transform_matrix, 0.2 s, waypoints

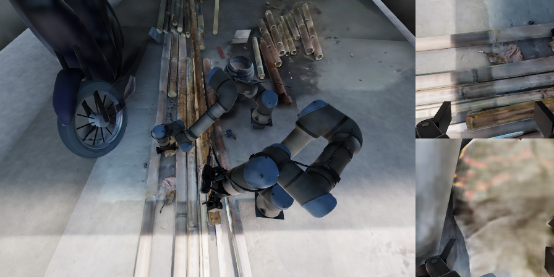R 696 12 25, 0 0 -100, -92 -38 0, 87. L 375 388 526, 48 -1 -88, 1 -100 1, 88. Camera 355 541 1191, 4 -50 -86, -100 -9 0
right matrix: 0.384 -0.923 0.001 0.696 -0.923 -0.384 -0.004 0.012 0.004 0.001 -1.000 0.025; gripper: 0.087
left matrix: 0.878 0.010 0.479 0.375 0.015 -1.000 -0.005 0.388 0.479 0.012 -0.878 0.526; gripper: 0.088

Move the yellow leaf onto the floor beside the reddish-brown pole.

right matrix: 0.383 -0.924 0.002 0.697 -0.924 -0.383 -0.003 0.012 0.004 0.000 -1.000 0.022
